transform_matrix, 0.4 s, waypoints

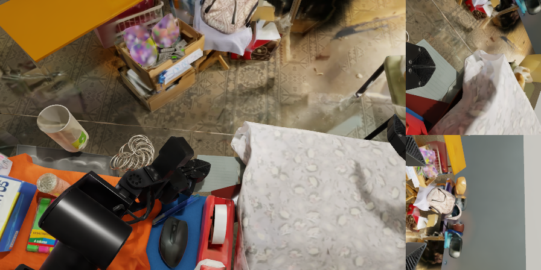R 482 -336 250, 93 26 -26, 27 -96 1, 103. L 390 57 45, 47 -54 -69, -75 -66 1, 0. Camera 169 40 750, 40 4 -91, 9 -100 0
right matrix: 0.244 0.274 0.930 0.482 0.075 -0.962 0.264 -0.336 0.967 0.005 -0.256 0.250; gripper: 0.103
left matrix: 0.464 -0.748 0.474 0.390 -0.514 -0.664 -0.543 0.057 0.721 0.008 -0.693 0.045; gripper: 0.000

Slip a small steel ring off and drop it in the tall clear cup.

left matrix: 0.392 -0.856 0.338 0.388 -0.640 -0.518 -0.568 0.060 0.661 0.007 -0.750 0.038; gripper: 0.044
